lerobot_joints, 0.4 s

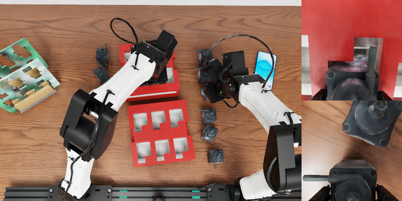R joints 6 97 56 -28 -8 -18, 356 -189 66, 32 16 -93, 44 -90 0, 42. L joints -32 121 98 -57 -6 -38, 385 28 91, 19 1 -98, 11 -99 1, 41. Camera 31 31 903, 32 0 -95, -1 -100 0
{"right_j1.pos": 6.3, "right_j2.pos": 97.5, "right_j3.pos": 56.1, "right_j4.pos": -28.2, "right_j5.pos": -8.0, "right_j6.pos": -18.1, "right_grip.pos": 44, "left_j1.pos": -32.0, "left_j2.pos": 121.2, "left_j3.pos": 97.6, "left_j4.pos": -56.8, "left_j5.pos": -5.9, "left_j6.pos": -38.2, "left_grip.pos": 43}

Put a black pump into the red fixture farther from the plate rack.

{"right_j1.pos": 5.9, "right_j2.pos": 93.2, "right_j3.pos": 65.6, "right_j4.pos": -40.6, "right_j5.pos": -9.2, "right_j6.pos": -21.8, "right_grip.pos": 0, "left_j1.pos": -32.2, "left_j2.pos": 120.6, "left_j3.pos": 94.8, "left_j4.pos": -53.6, "left_j5.pos": -6.3, "left_j6.pos": -38.5, "left_grip.pos": 0}
